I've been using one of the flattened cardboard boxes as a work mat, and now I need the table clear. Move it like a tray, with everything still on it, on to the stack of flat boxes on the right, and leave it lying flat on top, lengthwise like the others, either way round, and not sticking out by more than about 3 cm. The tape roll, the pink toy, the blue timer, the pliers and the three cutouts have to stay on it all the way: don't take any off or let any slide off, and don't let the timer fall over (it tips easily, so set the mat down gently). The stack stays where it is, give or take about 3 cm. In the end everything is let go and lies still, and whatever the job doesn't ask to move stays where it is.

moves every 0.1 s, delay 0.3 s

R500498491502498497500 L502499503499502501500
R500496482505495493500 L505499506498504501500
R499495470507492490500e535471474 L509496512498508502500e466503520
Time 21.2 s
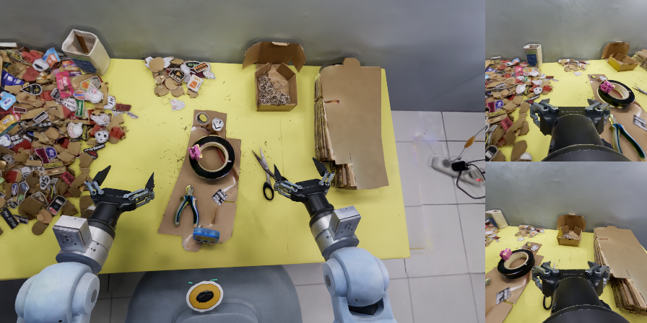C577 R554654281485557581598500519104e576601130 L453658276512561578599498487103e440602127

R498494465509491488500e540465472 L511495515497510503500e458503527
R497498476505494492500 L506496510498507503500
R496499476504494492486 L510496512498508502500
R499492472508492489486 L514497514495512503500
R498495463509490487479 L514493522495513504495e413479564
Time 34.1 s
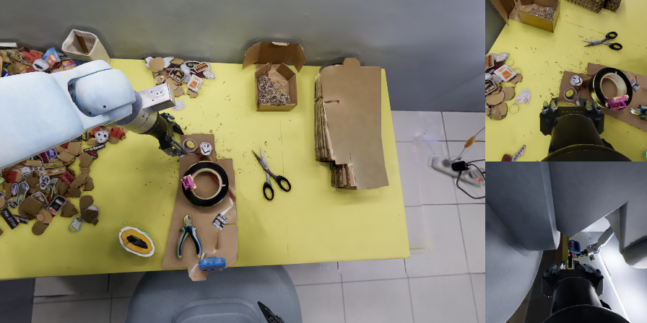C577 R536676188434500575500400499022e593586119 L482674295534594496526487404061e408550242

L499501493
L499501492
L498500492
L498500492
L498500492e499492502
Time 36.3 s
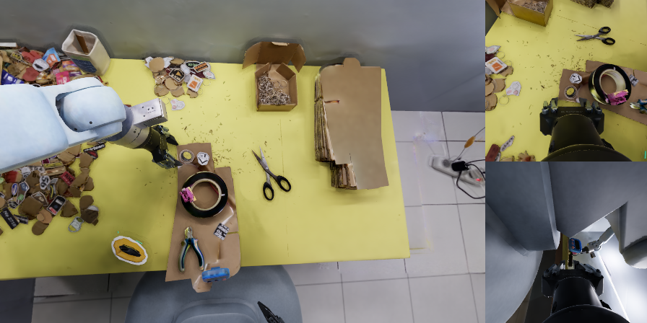C577 R536676188434500575500400499022e593586119 L479674287534594496526486405061e405542243

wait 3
L502500502
L504499503
L506499503
L508499503
L509499503
L509499503
L506499502e505495504
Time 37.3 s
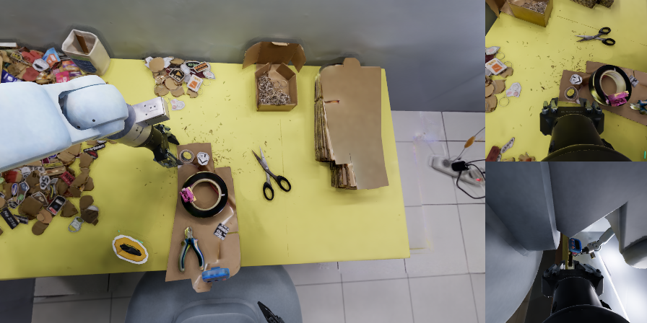C577 R536676188434500575500400499022e593586119 L480674287534594495526486404061e406542243

L504499501e504495503
hold
hold
hold
hold
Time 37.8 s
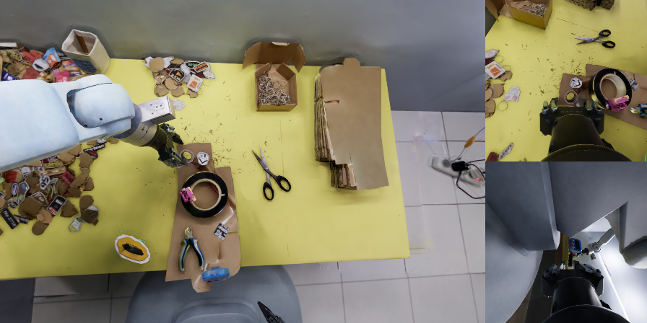C577 R536676188434500575500400499022e593586119 L482674288534594495526486405061e409542245

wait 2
L500499500
L499499498
L498499496
L498500495
L498500493
L497500492
L497501492e499493501
L497501493e501492502
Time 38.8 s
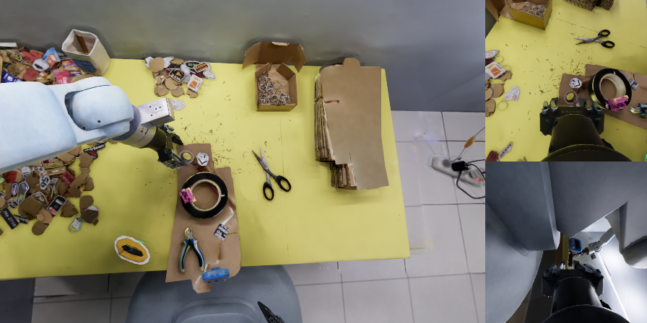C577 R536676188434500575500400499022e593586119 L482673287534594496526486404061e408541244

L496501493
L497501492
L497501492
L497501492
L497501492
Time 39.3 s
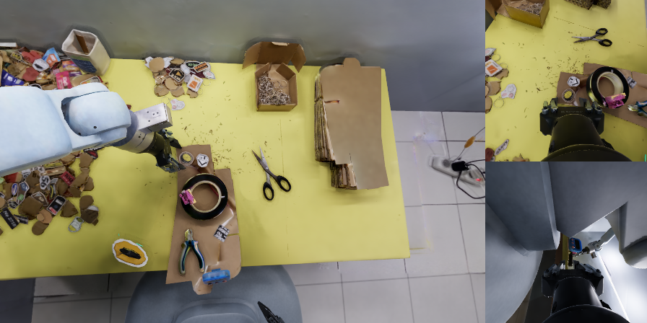C577 R536676188434500575500400499022e593586119 L481673284534594496526486404061e407539244

L497501493
L496501493e500494501
L496501493e500493501
L496501492
L498501492
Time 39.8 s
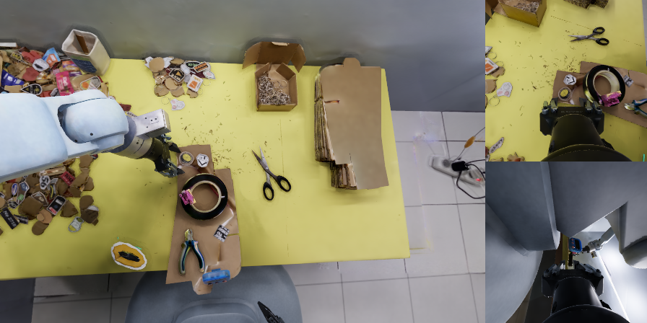C577 R536676188434500575500400499022e593586119 L481673281535594496526486405061e405538243

L498501492
L497501492
L497501492
L496501492
L497501493
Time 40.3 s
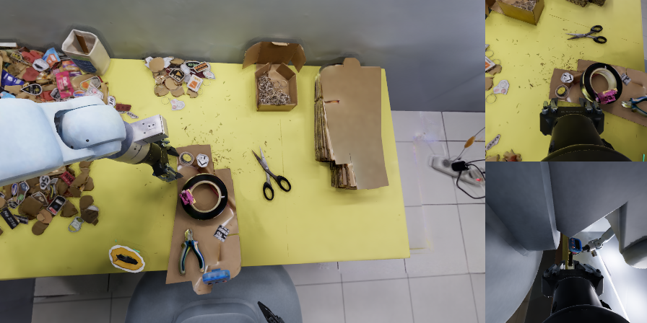C577 R536676188434500575500400499022e593586119 L480673278535594496526486404061e405537243

L497501495e501495501
L497501497e502495502
L498501498
L499501498
hold
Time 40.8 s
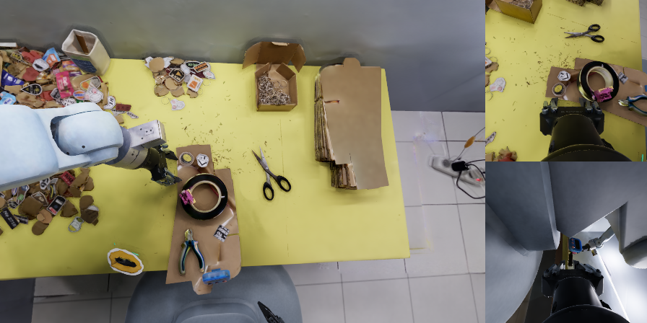C577 R536676188434500575500400499022e593586119 L479673276535594496526486405061e403536242

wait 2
L493489497504502499500
L486477496508504498500
L483471489512506496500
L486471481515508494500
L489478469515508493500
L492483466516508493500e462497454
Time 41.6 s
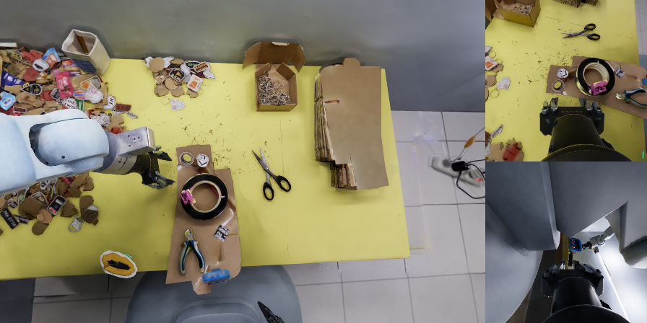C577 R536676188434500575500400499022e593586119 L475668274536593502522494403061e398531238

L494487463515508494491e466502454
L496489463515508494491
L497491463515508493489
L496493463515508493493
L495496463515508494491
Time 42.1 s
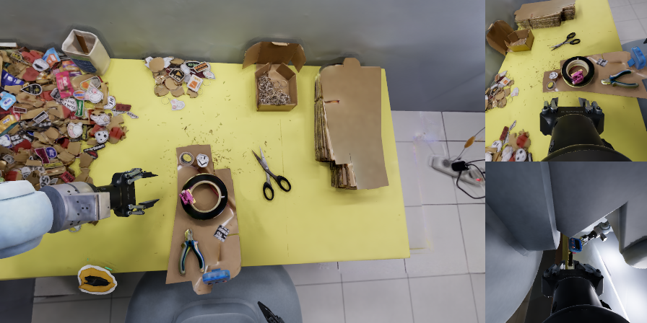C577 R536676188434500575500400499022e593586119 L469659261547585523508522403056e380527217

L495496464515507494494
L494496464514507494492e488508462
L493496464514507495494e490508465
L492497467515507495492
L492498467515508495494
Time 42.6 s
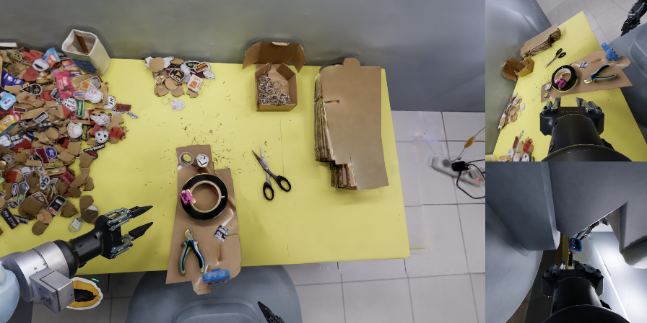C577 R536676188434500575500400499022e593586119 L467655244561570538497550413043e371529199

L490500466515508495492
L490501466515507495494
L491504465515508496491
L493504466515509496494e505523509
L493506467515509496494e506528509
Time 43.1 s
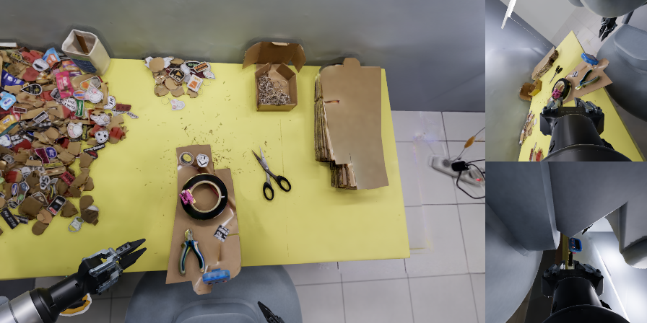C577 R536676188434500575500400499022e593586119 L465651228573549546493574433031e369534191

L494507469516508496500
L496510470516508495500
L497513470515509495500
L498519473516509496500
L500523476516509496500e516546494
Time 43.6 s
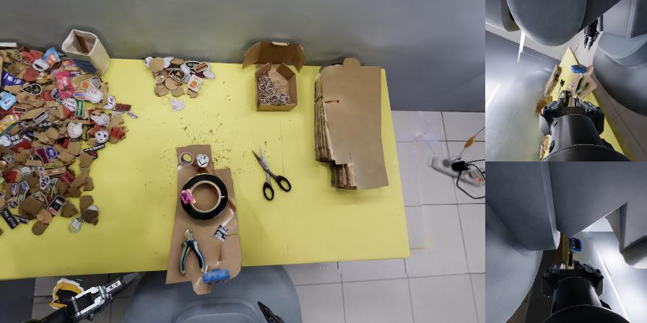C577 R536676188434500575500400499022e593586119 L463651211584528547493591459023e373547196

L504530485514508497500e518545488
L503532495511505498500
L505528499509504498500
L503523500507503499500
L500514501504502500500e502512482
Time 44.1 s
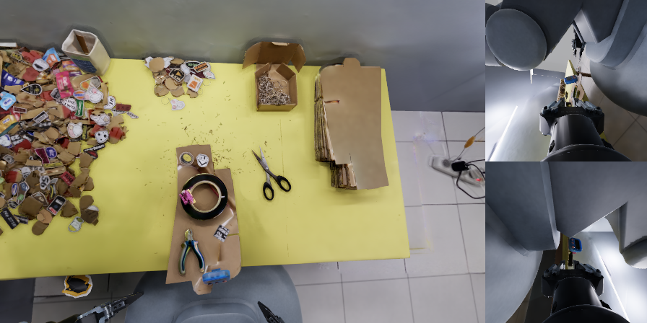C577 R536676188434500575500400499022e593586119 L464660200592509539497599484022e381568197

L500510502503501500500e501509483
L500511504503500500500
L501511503503501499500
L502509502503501499500e503510482
L499509504503500500500
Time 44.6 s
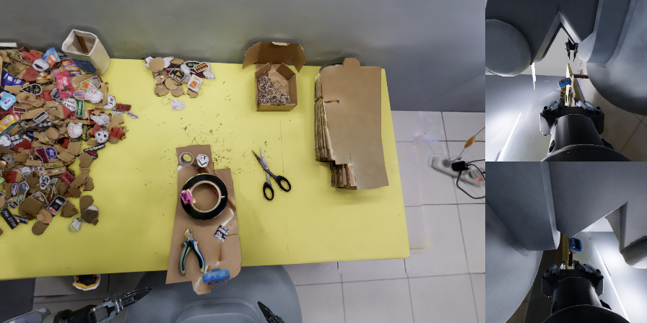C577 R536676188434500575500400499022e593586119 L466669200594504535499600493022e386579191

L500509503
L501508503502501500500
L501507502502501499500e504508481
L499504504e502505485
L498502504
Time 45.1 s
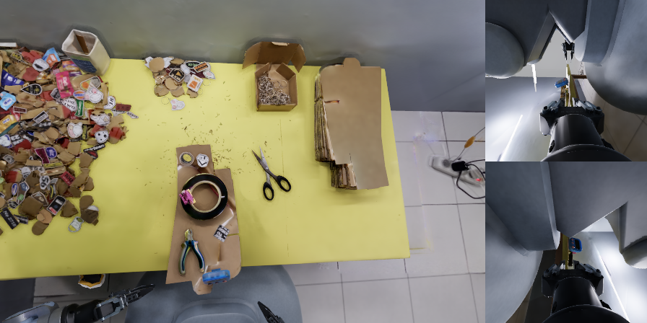C577 R536676188434500575500400499022e593586119 L467673200594501533500600497022e388583185

L498501502
L499501502
L499501501
hold
hold
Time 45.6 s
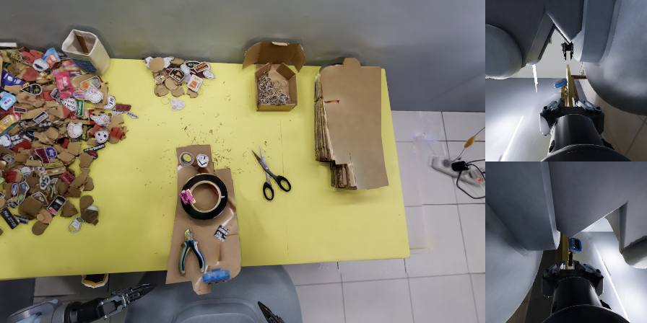C577 R536676188434500575500400499022e593586119 L467674200594500533501600498022e389585181

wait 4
L505499502
L509499503
L515497505
L516498507
L514497506e499500495
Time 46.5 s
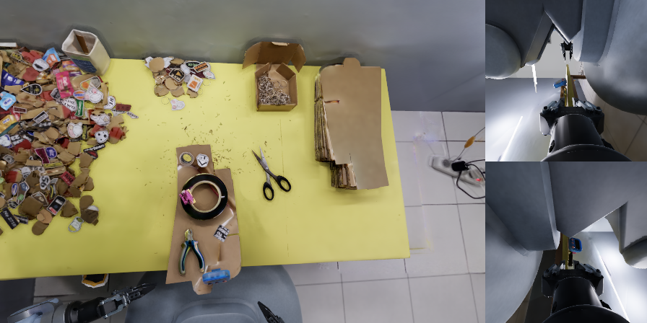C577 R536676188434500575500400499022e593586119 L468675200594500533500600498022e389585180

L511498505501500500495e499500493
L508498505501499500495
L507499504
L507499503
L508499503
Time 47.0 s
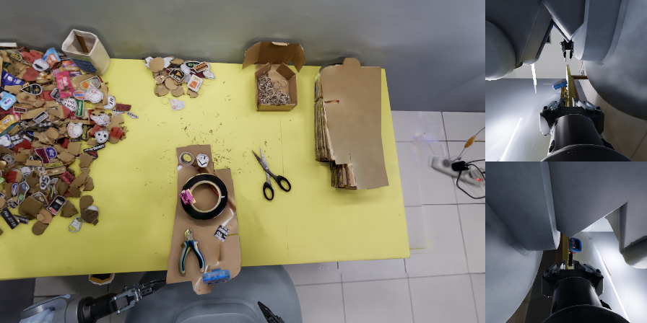C577 R536676188434500575500400499022e593586119 L474674203595500533500600498020e389586180

L508498504
L505498503500500500495e499500494
L503498502500500500495e499499493
L500499502500499500495
L500500501500500500495
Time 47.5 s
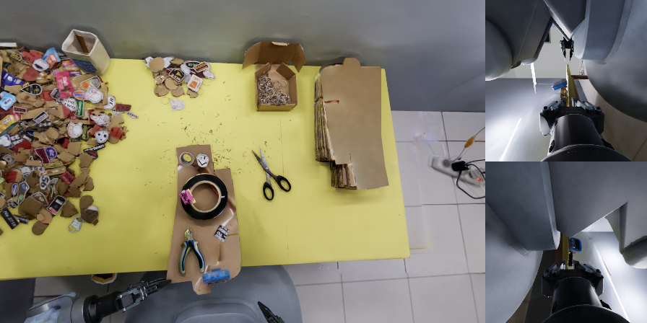C577 R536676188434500575500400499022e593586119 L478674204595500532500600498017e390586180

L500500500500500500495
L500500500500500500495
L500500501500500500495
L500500501500500500495
hold
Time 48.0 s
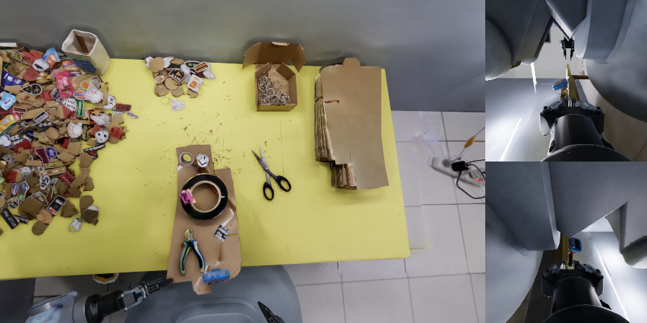C577 R536676188434500575500400499022e593586119 L478674204595500533500600498008e390586178

hold
hold
hold
L500499501501500500508
hold
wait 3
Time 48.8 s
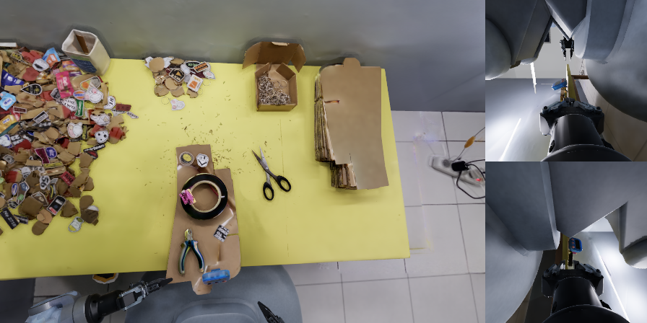C577 R536676188434500575500400499022e593586119 L478674204595500533500600499002e390586178

L501500498500499500500
L502500497
L505500494499496500500
L507500493499495500500
L508499489499494499500
L508500490500494500500
L509500488499494500500
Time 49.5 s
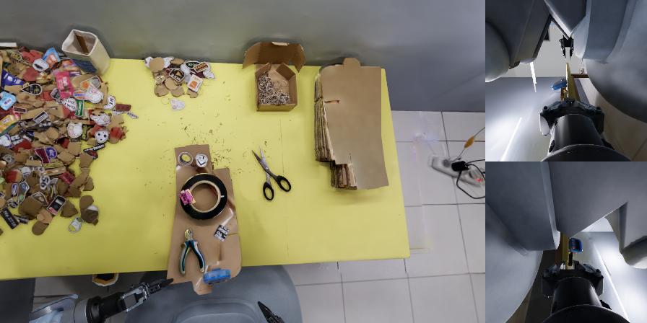C577 R536676188434500575500400499022e593586119 L479674203593500536500600499002e390586177

L508500489499494500500e503503479
L508500489499494499500e504504478
L508500489499494499500
L509500490499494500500
L509500490500495500500
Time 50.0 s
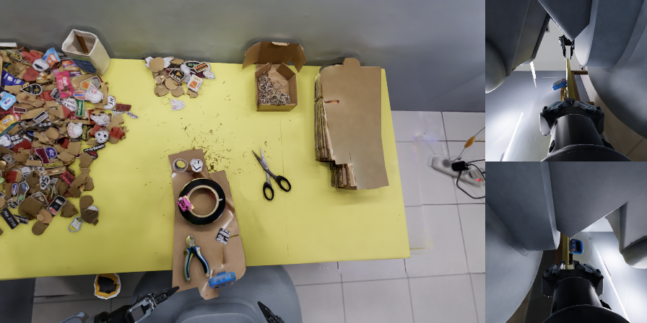C577 R536676188434500575500400499022e593586119 L483674199589500545500600499002e391588170

L511499491500496500500
L511500492499497500500
L511500494e505503487
L512500494499498499500e505503487
L512499496
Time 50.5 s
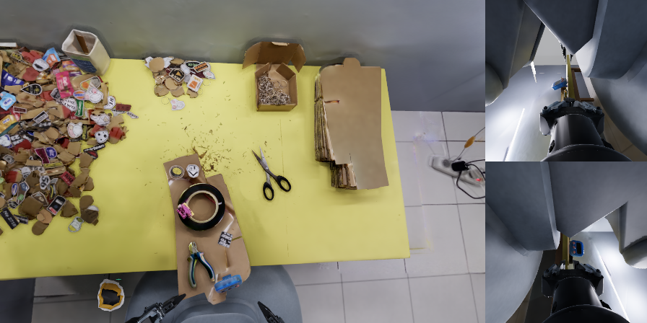C577 R536676188434500575500400499022e593586119 L487674194585500552500600500002e393590164

L513500496
L512500497500501500500
L514500496
L514500497500503500500
L514499498
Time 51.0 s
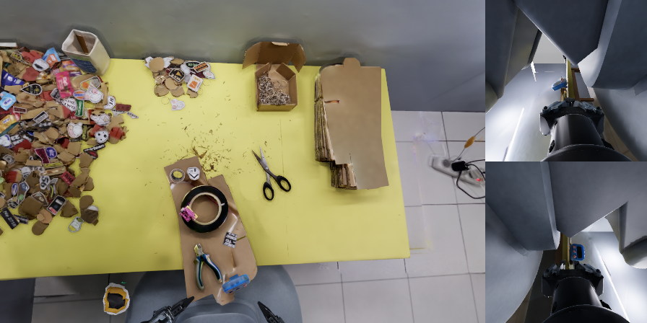C577 R536676188434500575500400499022e593586119 L493674193584500554501600499002e396592161

L509499499e501500496
L508499498499502500500e501500495
L507500499
L507499500500502500500
L505500499
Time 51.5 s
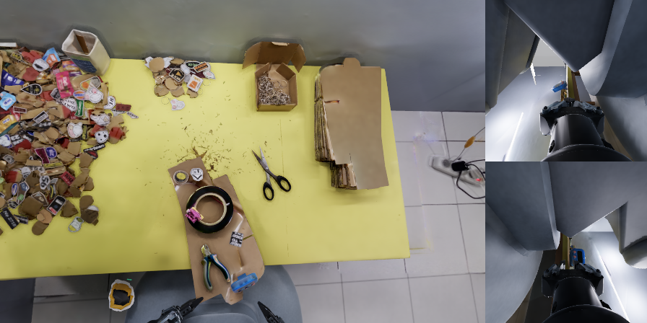C577 R536676188434500575500400499022e593586119 L498674192586500551500600500002e397593161

L507499500
L509500499499502499500
L507499499
L503500499
L500501497
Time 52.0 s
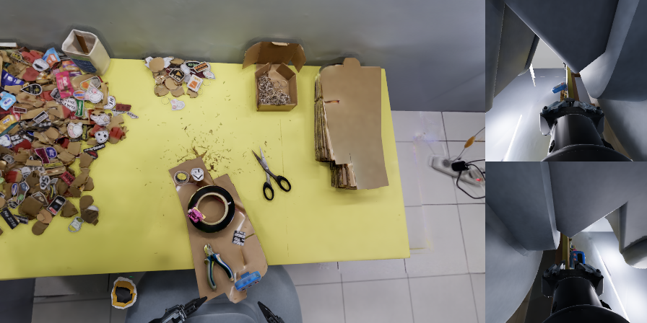C577 R536676188434500575500400499022e593586119 L501674192587500549500600499002e397593161

L500501497
L501500497
L501500497
L501500498
hold
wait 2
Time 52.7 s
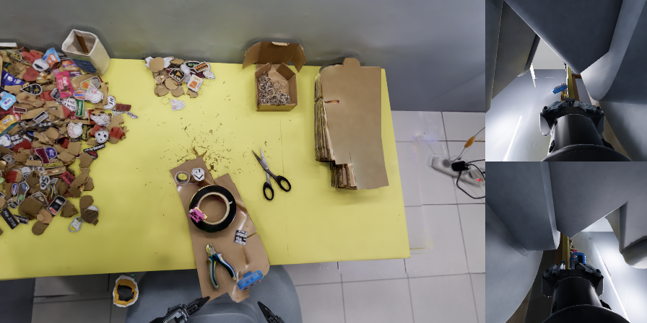C577 R536676188434500575500400499022e593586119 L502674193588500548501600499002e398594162

L501500499500501500509
L503500499
L506500500500503501500
L509500500500505500500
L510499502500505500500
L510501502501505500500
L512499501501506500500
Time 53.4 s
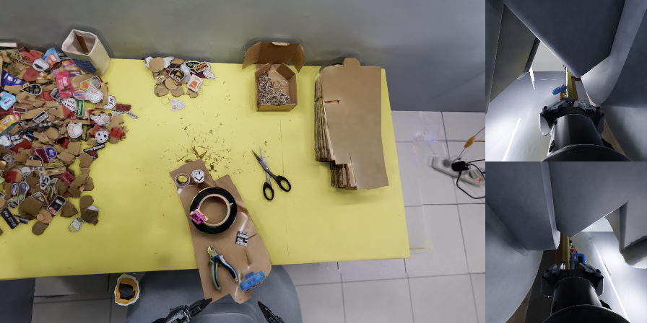C577 R536676188434500575500400499022e593586119 L504674191589500545500600498002e397594162

L512500501500506500500
L512499502500506500500
L512499502501505500500
L513499503501505499500
L514499502500505499500
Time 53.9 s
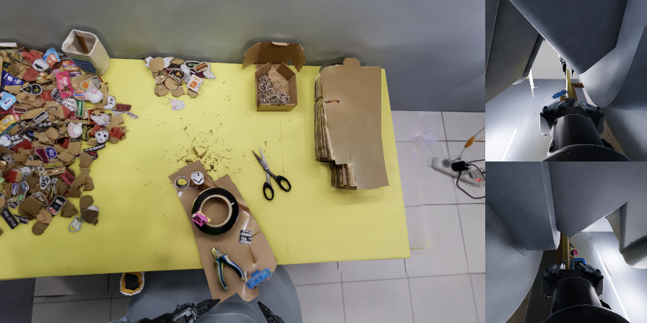C577 R536676188434500575500400499022e593586119 L509674191594501535500600498002e398594167

L513500503500505500500
L512500504500504500500
L512499505501504500500
L512499504501504500500
L512499505500503500500
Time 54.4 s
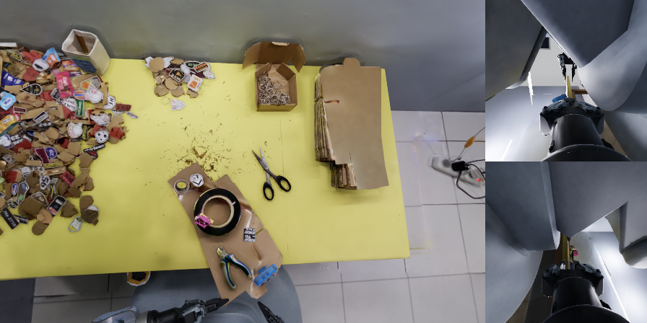C577 R536676188434500575500400499022e593586119 L515674191596501527500600498002e399596171

L513499505500503500500
L513498506501503499500
L513499507501503499500
L512500506
L510501506500502500500
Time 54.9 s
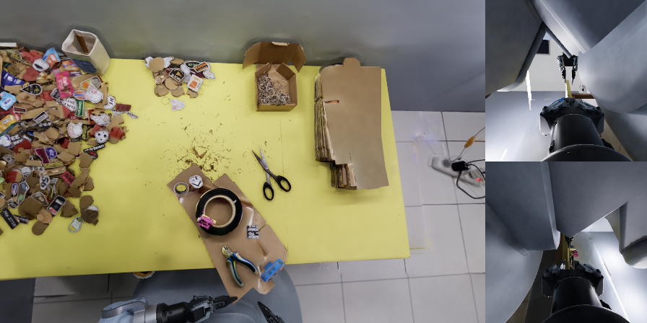C577 R536676188434500575500400499022e593586119 L521674192598501520500600498002e401597174

L507500504
L506500505501502500500
L506501504
L508501505500501500500
L505501503
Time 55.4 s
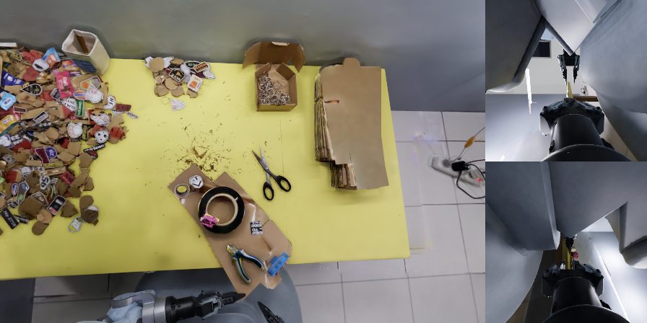C577 R536676188434500575500400499022e593586119 L526674193599500516500600498002e403598177

L505501504500501501500
L506501504
L505498504
L503498503
L501499502
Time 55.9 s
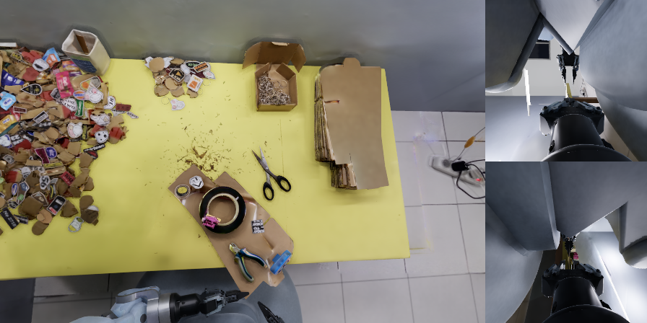C577 R536676188434500575500400499022e593586119 L528674194599501514499600498002e404599178

L501500502
L501500502
L501500502
L500500502
hold
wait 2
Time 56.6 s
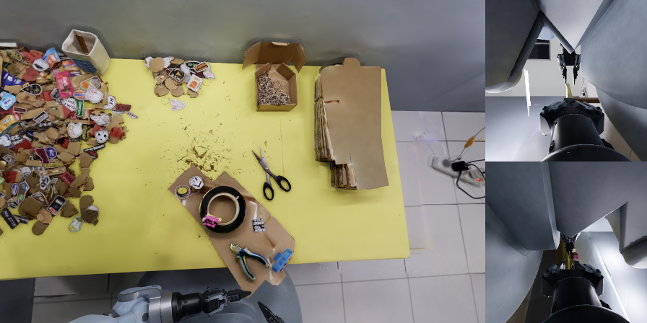C577 R536676188434500575500400499022e593586119 L529674194599501514499600498002e404599179

L500501501500501500514
L500501501500501500506
L500501500500500500508
L499501498
L499501498500500500512
L499501500500500500510
L500501500500500500506
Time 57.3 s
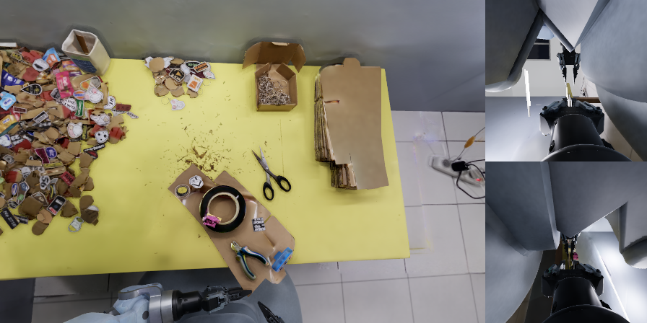C577 R536676188434500575500400499022e593586119 L529674195599501513499600499011e405599179

hold
hold
hold
hold
L494500499
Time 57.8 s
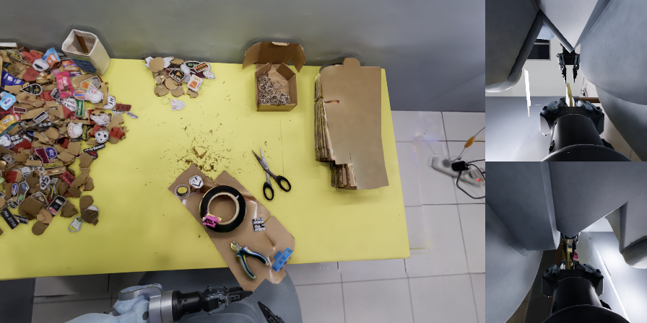C577 R536676188434500575500400499022e593586119 L529674195599501514500600499021e404599179

L488500498
L475501496
L467501495
L463501494
L463500494
L472500495
L475500496
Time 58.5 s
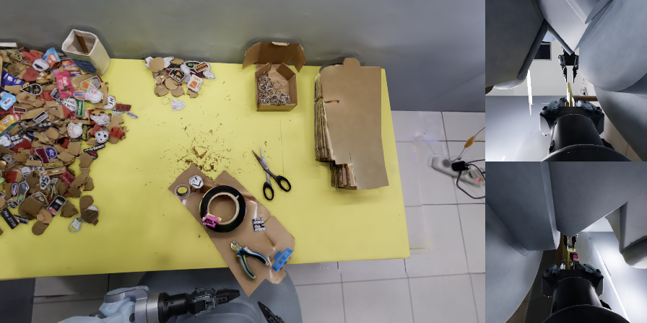C577 R536676188434500575500400499022e593586119 L519673194599500514500600499021e400596178

L478497497
L477499497
L482499497
L488500497
L490500497
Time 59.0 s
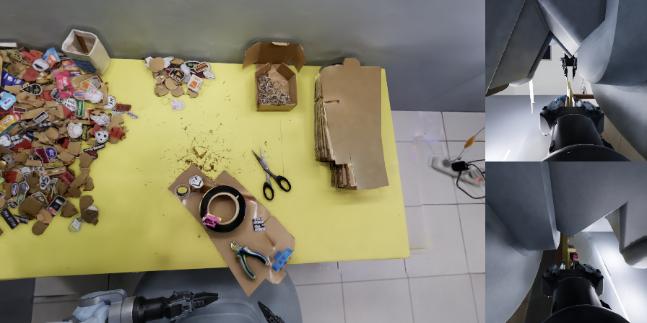C577 R536676188434500575500400499022e593586119 L506672193599500514500600499021e395591177

L491500497
L490500497
L491500498
L491500498
L491500498
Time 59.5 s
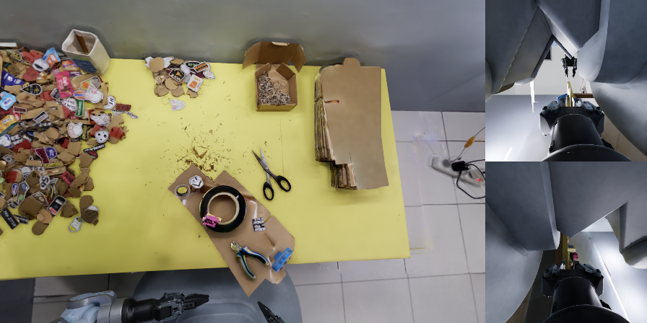C577 R536676188434500575500400499022e593586119 L501672192599500514500600499021e392589177

L492500498
L495501498
L498501498
L499501498
L499500498
